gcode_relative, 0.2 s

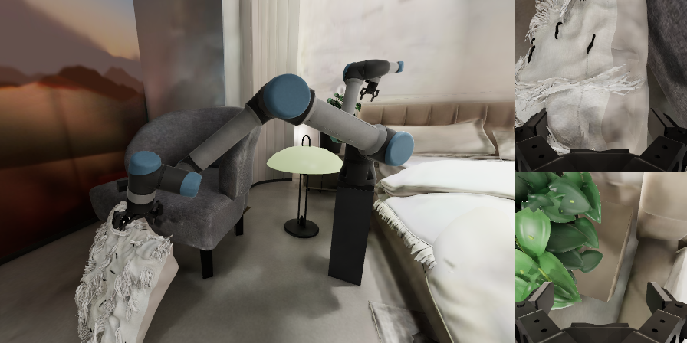R 32 -949 827, 29 -27 -92, -89 -43 -15, 85. L 647 834 302, 49 -12 -86, -27 -96 -2, 85. Camera -26 1219 664, 45 -86 -24, -88 -47 0

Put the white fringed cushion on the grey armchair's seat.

T1 G91 G1 X0.0 Y0.0 Z0.0 A0.0 B0.0 C0.0 S85.0
T2 G91 G1 X2.5 Y0.8 Z-2.5 A0.7 B-0.1 C0.0 S84.7
